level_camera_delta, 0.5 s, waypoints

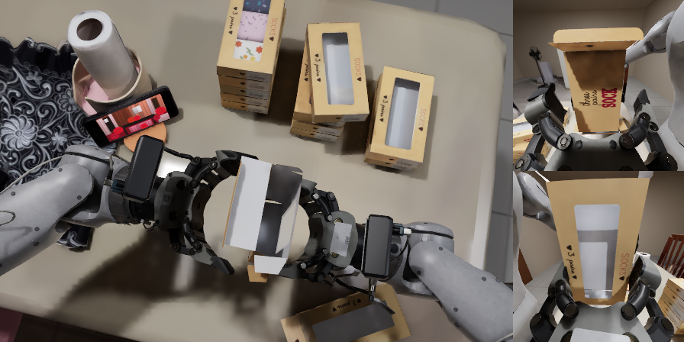R 17 574 79, -91 -38 17, 18 0 98, 108. L -9 540 82, 93 -31 -21, -22 0 -98, 120. Camera 884, 0 97 25, 100 0 0

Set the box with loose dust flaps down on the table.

R500500500500500500495 L478500504500500500501
